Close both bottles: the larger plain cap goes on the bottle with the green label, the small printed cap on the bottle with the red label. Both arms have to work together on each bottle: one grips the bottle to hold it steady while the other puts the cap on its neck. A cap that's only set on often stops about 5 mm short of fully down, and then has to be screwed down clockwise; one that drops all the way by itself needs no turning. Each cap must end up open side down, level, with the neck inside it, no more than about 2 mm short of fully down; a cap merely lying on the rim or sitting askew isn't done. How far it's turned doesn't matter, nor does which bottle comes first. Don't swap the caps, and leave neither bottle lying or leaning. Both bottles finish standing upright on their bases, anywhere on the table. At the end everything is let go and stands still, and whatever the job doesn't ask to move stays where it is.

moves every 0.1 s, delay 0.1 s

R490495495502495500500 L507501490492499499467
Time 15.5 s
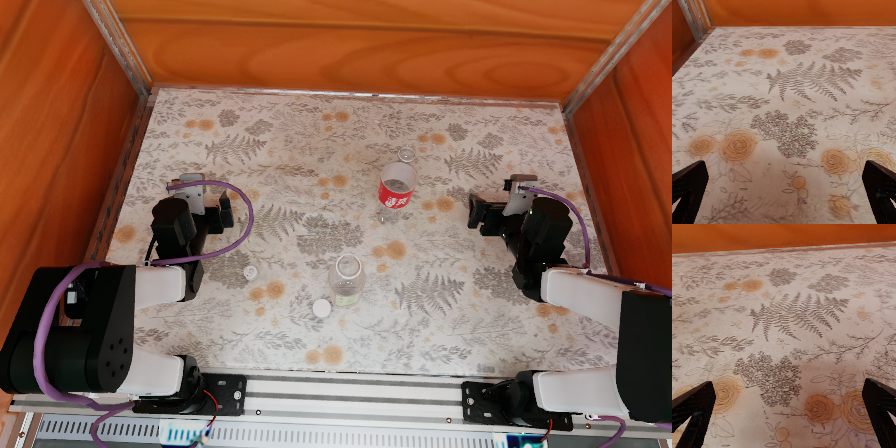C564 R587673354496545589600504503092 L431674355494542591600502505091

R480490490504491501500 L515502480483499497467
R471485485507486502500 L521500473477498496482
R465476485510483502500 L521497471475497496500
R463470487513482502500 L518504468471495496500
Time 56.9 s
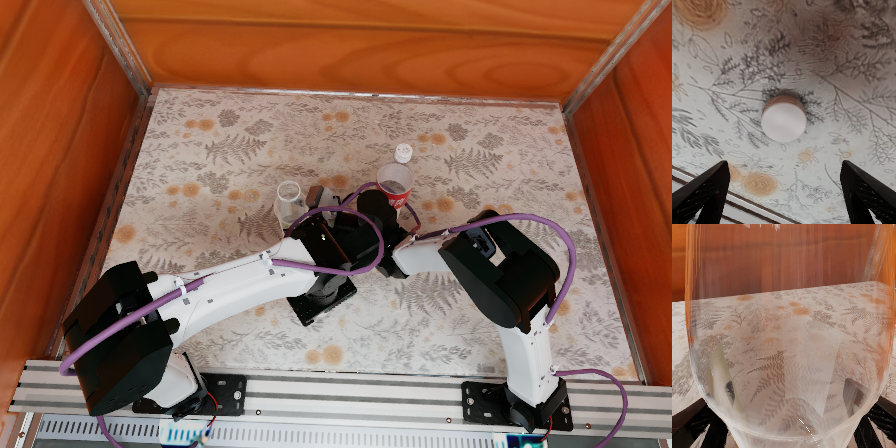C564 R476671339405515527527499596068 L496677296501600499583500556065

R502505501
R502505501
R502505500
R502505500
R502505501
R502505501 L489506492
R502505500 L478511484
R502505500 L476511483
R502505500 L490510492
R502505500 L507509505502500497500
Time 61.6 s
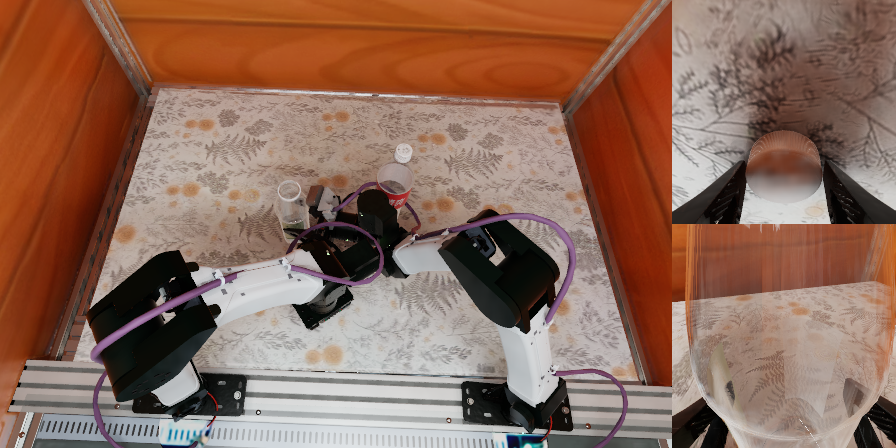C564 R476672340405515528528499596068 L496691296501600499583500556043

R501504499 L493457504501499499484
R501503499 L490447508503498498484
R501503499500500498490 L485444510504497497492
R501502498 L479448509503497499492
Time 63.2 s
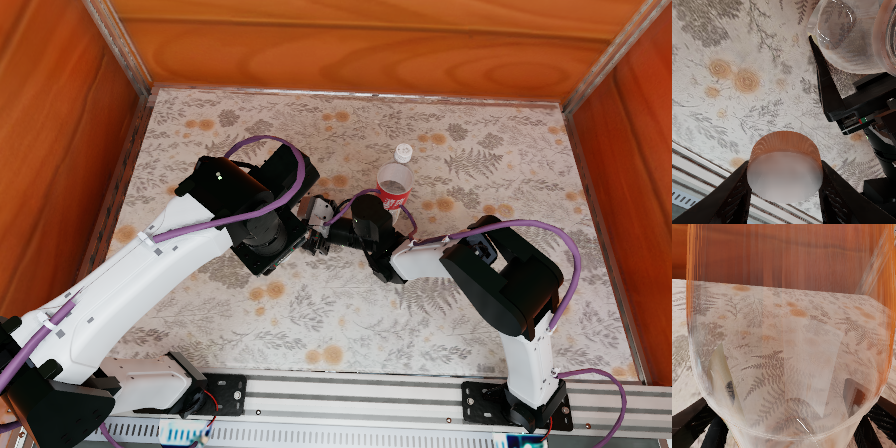C564 R475671337406517531527478594068 L478646312511598514572483568038

R499503492504500494490 L485472512504499499490
R500502493502500495490 L490482512503500499490
R500503493501501495490 L494488514502500499490
R501503493500501496490 L496489518502499499490
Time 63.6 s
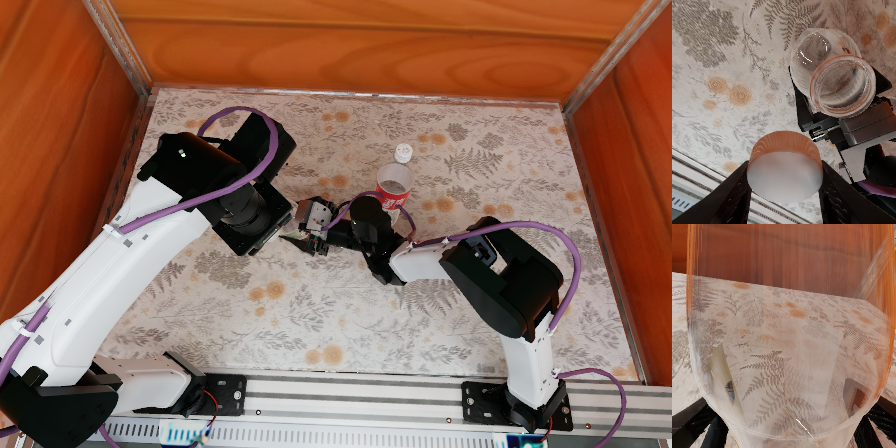C564 R474671337407517531526474593068 L474639317512597519569478569038

R501503493500501496490 L498489517503499498490
R501503493500500496490 L499489515503499498490
R501503493500500496490 L499489513503500498490
R501503493500500496490 L501488514503500497490
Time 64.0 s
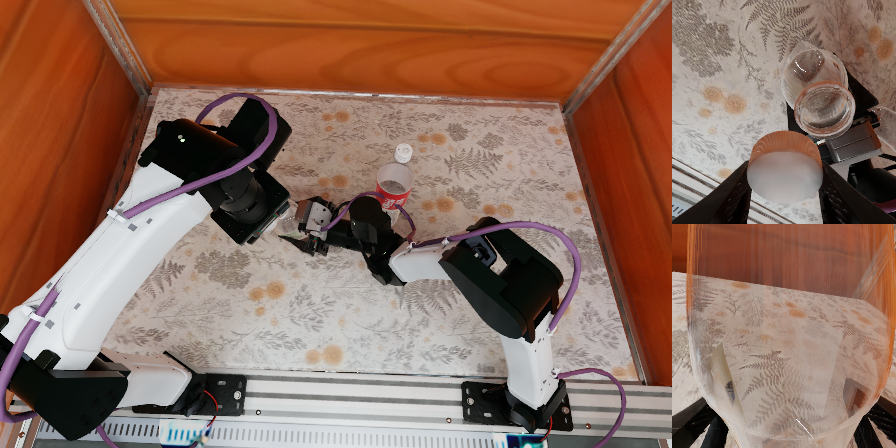C564 R474671337407517532526473593068 L473638321512597520568477570038

R501503493500500496490 L501489513503500497490
R501503493500500496490 L501489513503499497490
R501503493500500496490 L501489511503500497490
R501503493500500496490 L502490509503500497490
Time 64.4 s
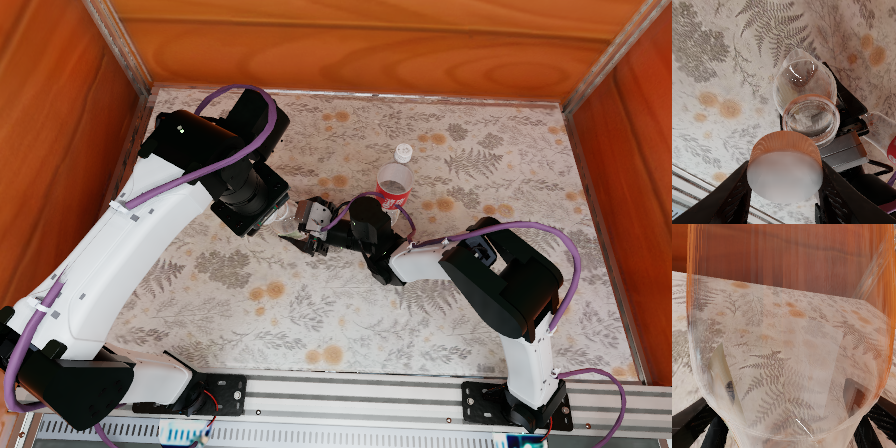C564 R474671337407517532526473593068 L473637324512597521567477571038

R501503493500500496490 L502491507503500497490
R501503493499500496490 L502491506503500497490
R501503493499500496490 L502491505503501497490
R501503493499500496490 L502491505503500497490
R501503493499500496490 L502491505502500497490
R501503493499500496490 L502491505502500497490
R501503493499500496490 L502491505502500497490
R501503493499500496490 L502491505503500497490
R501503493499500496490 L502491505503500497490
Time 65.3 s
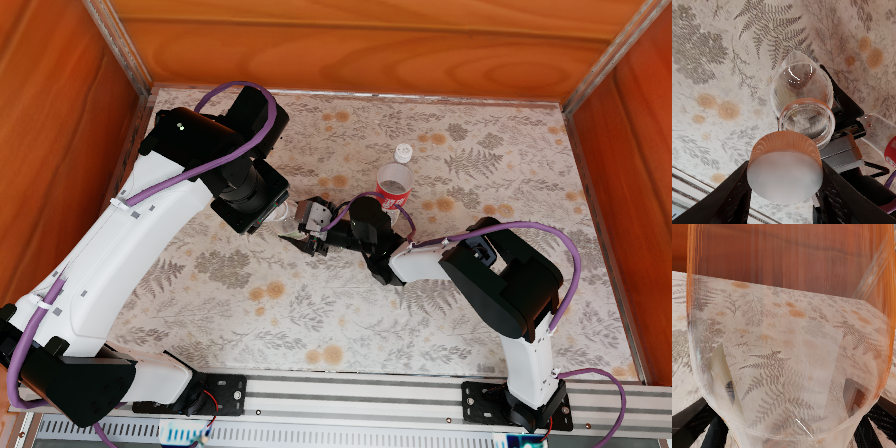C564 R474671337407517532526473593068 L473637325512597521567477571038

R501503493499500496490 L502492504502501498490
R501503493499500496490 L502493503
R501503493499500496490 L502493503
R501503493499500496490 L502495503
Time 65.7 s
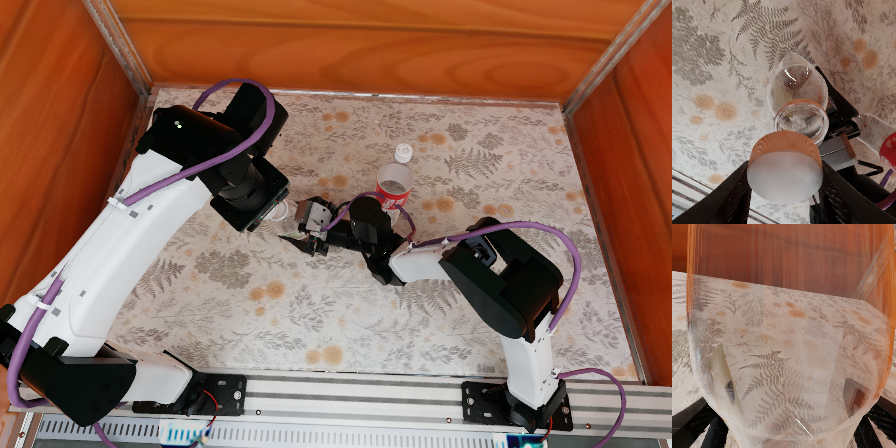C564 R474671337407517532526473593068 L473636326512597522567475570038

R501503494499500496490 L502495502
R501503493499500496490 L502495502
R501503493499500496490 L502495502
R501503493499500496490 L502495502
R501503493499500496490 L502495502
R501503493499500496490 L501496502
R501503493499500496490 L501497501
R501503493499500496490
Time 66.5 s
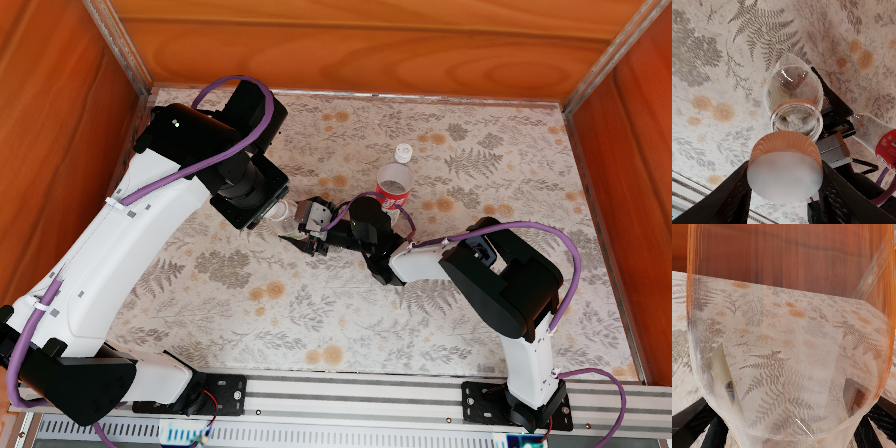C564 R474671337407517532526473593068 L473635326513596523567474570038

R501503493499500496490
R501503493499500496490
R501503493499500496490
R501503493499500496490 L504507503500499501490
R501503493499500496490 L507513505
R501503493499500496490 L509518506500499503490
R501503493499500496490 L509518505
R501503493499500496490 L506517504
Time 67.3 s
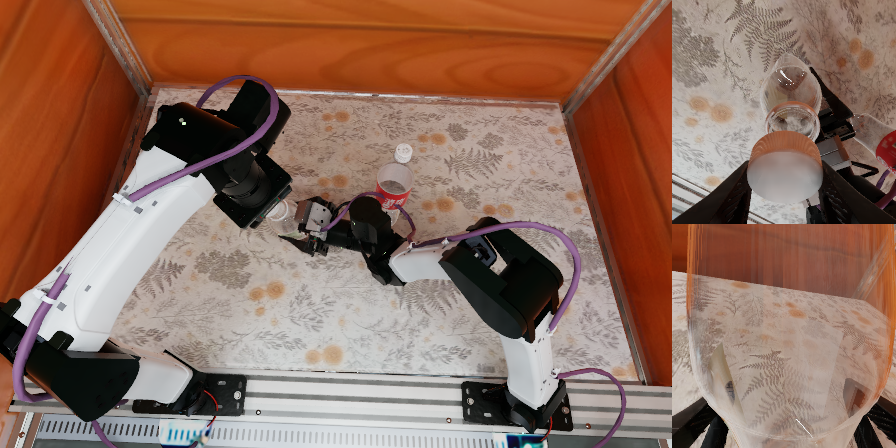C564 R474671337407517532526473593068 L475637327513597522567475570038

R501503493499500496490 L502514505502497502490
R501503493499500496490 L500513505502497502490
R501503493499500496490 L500513505502497502490
R501503493499500496490 L500514505502498502490
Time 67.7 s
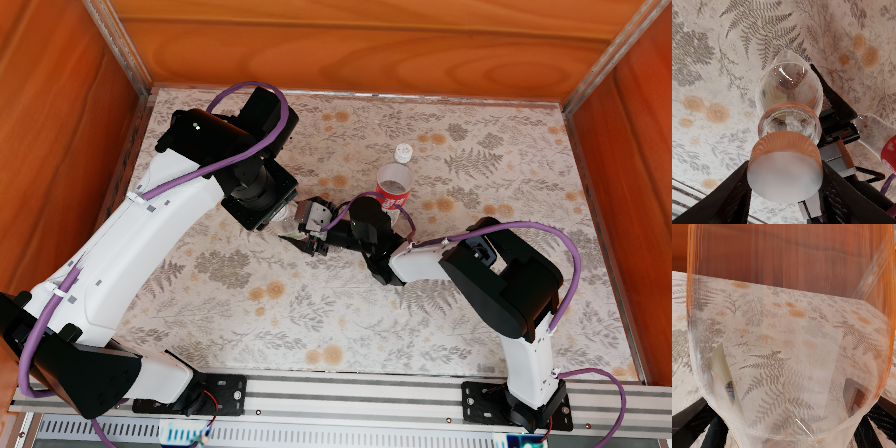C564 R474671337407517532526473593068 L476640328513597522567475570038

R501503493499500496490 L500514505502498502490
R501503493499500496490 L500514505502498502490
R501502494499500496490 L500513503501498502490
R501503493499500496490 L500512501
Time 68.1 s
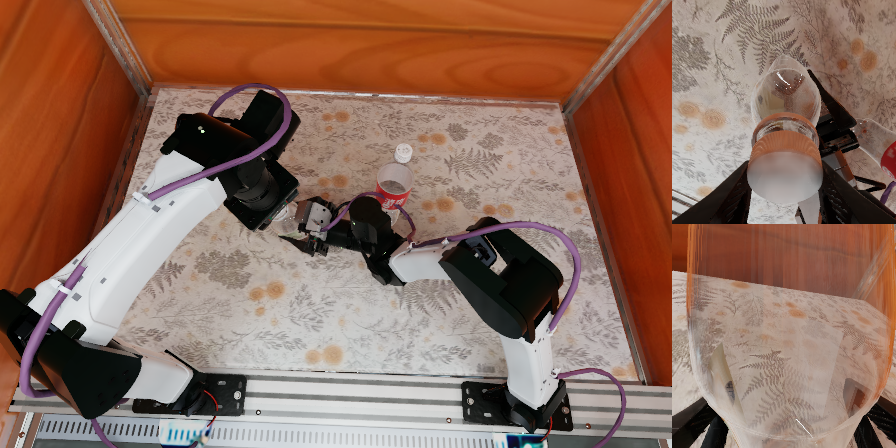C564 R474671337407517532526473593068 L476642329512596524567475570038

R501503494499501496490 L501509500
R501503493499500496490 L501508500
R501503493499500496490 L500508499
R501503493499500496490 L500508499
R501503493499500496490 L501508499
R501503493499501496490 L501507500
R501503493499501496490 L500508500
R501503493499500496490 L500507500
R501503494499500496490 L500507499
R501503494499500496490 L500507499
R501503493499500496490 L501507500
R501503493499500496490 L501507499
R501503494499500496490 L501507499
R501503494499500496490 L501507500
R501503493499500496490 L500507499
R501503494499500496490 L500508499
R501503493499500496490 L500507500
R501503493499500496490 L501507499
R501503493499500496490 L501507500
R501503493499500496490 L500507499
R501503493499500496490 L500507500
R501503493499500496490 L501507499
R501503494499500496490 L501507499
R501503493499500496490 L500507500
R501503494499500496490 L500507499502515505490
R501503494499500496490 L500509499503532510490
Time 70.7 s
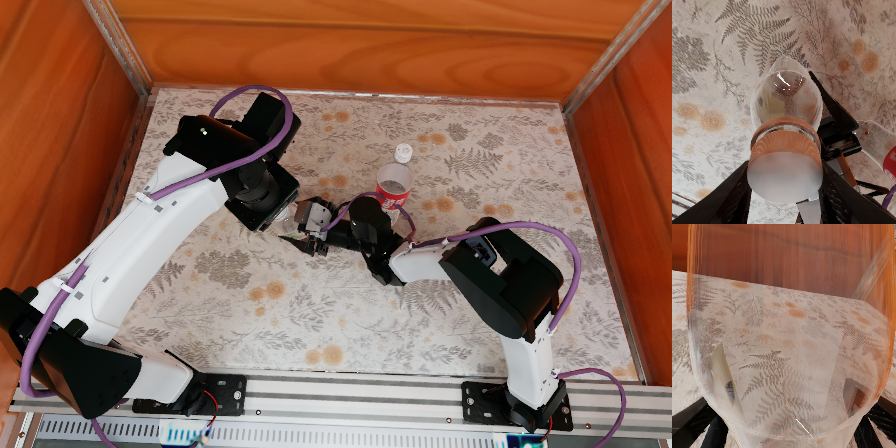C564 R474671337407517532526472592068 L476643329512596524568475569038

R501503493499500496490 L500511499505546513490
R501503493499500496490 L500511500506553515490
R501503493499500496490 L500511500506557516490
R500503489498498496490 L500500500500500500490
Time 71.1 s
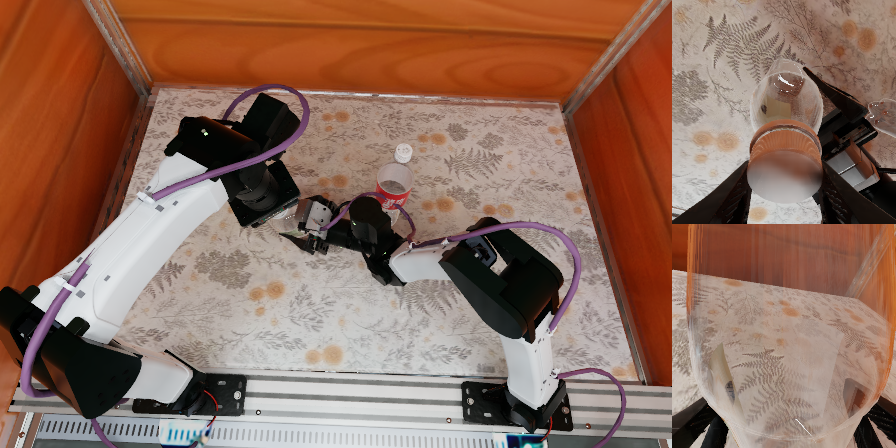C564 R475671339409517537531471591068 L476644331512596525587477544038

R497503482497493497490 L500500500500500500490
R496503480497491497490 L500500498499497499490
R496503480496492497490
R496503480496492497490
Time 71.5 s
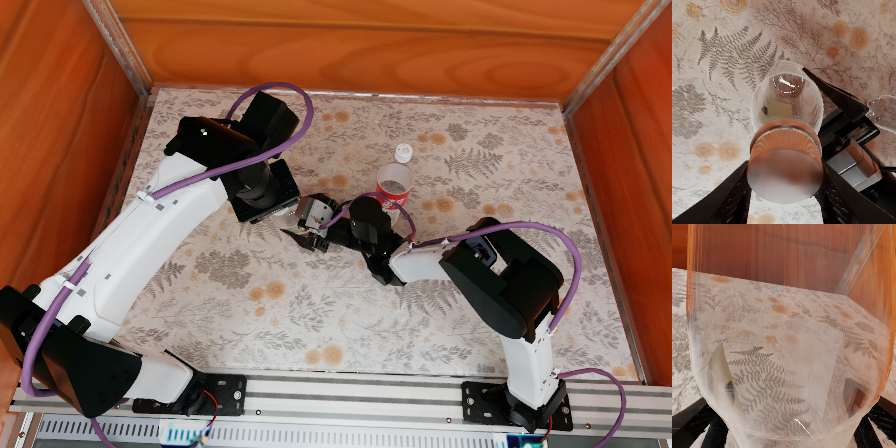C564 R475671340410517540533470589068 L476644332513596526589477539038

R496503480496492497490 L501500498498487497490
R496503480496492497490 L501501499497473493490
R496503480496492497490 L501507501497475493490
R496503480496492497490 L502511503498482495490
R496503480496492497490 L502515503498490498490
